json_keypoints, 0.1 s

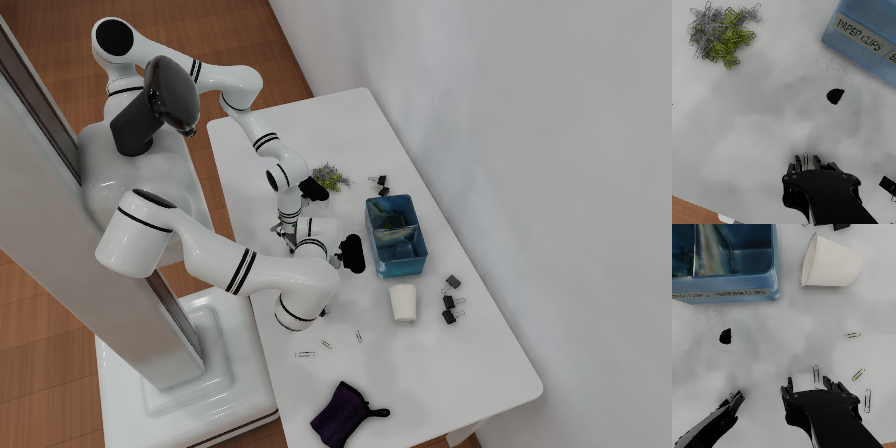R 266 -179 32, 1 5 -100, -17 -98 -5, 62. L 255 -17 14, 0 0 -100, 36 -93 0, 28. Camera 129 -678 1088, 20 54 -82, 94 -34 0
{"right": {"points": [264.8, -185.5, 151.4, 273.1, -139.2, 33.7, 259.5, -219.5, 29.4]}, "left": {"points": [255.1, -17.1, 134.2, 264.0, -39.1, 14.2, 246.9, 5.5, 14.2]}}

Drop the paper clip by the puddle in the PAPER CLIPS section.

{"right": {"points": [264.0, -186.5, 145.7, 272.2, -140.6, 27.8, 258.4, -221.3, 23.8]}, "left": {"points": [253.7, -17.7, 132.5, 261.7, -39.1, 12.4, 245.3, 4.4, 12.6]}}
